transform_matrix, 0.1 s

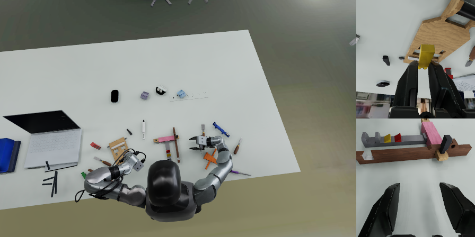R 274 -132 36, 9 89 -46, 100 -9 3, 49. L 228 241 82, 35 34 -87, -67 74 2, 12. Camera 24 -35 1083, 38 -3 -93, -7 -100 0
right matrix: 0.009 0.996 0.091 0.274 0.457 -0.085 0.886 -0.132 0.890 0.034 -0.455 0.036; gripper: 0.049
left matrix: -0.657 -0.668 0.349 0.228 -0.577 0.744 0.338 0.241 -0.486 0.021 -0.874 0.082; gripper: 0.012

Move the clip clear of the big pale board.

right matrix: 0.007 0.996 0.090 0.275 0.457 -0.083 0.886 -0.132 0.890 0.035 -0.456 0.037; gripper: 0.050
left matrix: -0.684 -0.616 0.391 0.229 -0.534 0.788 0.307 0.218 -0.497 0.001 -0.868 0.059; gripper: 0.000
